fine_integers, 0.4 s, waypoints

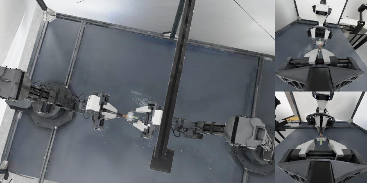R 13 100 111, -1 99 -13, 100 1 0, 44. L 8 154 123, 1 -96 -28, -99 -5 11, 5. Camera -135 39 1444, 19 4 -98, 21 -98 0
1325,10030,11128,-12940,-13087,-11334,4441,830,15406,12274,14902,-13062,9955,457

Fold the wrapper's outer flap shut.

1284,9724,10170,-12984,-13197,-11307,4444,859,15423,12234,14913,-13074,9953,0
